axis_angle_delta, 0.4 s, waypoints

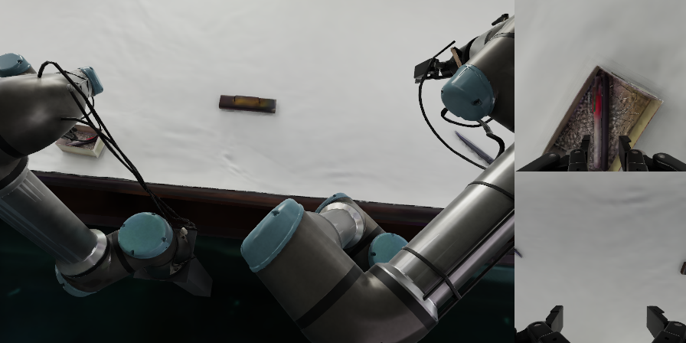R 378 -364 437, 50 -2 -87, 0 100 -2, 88. L 364 707 76, 0 0 -100, -90 -43 0, 34. Camera -184 24 954, 47 2 -88, 9 -100 2

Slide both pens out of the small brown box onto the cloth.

left position: 0.2 0.5 -5.4; rotation: -0.33 0.73 0.60 0.2; gripper: 3.4
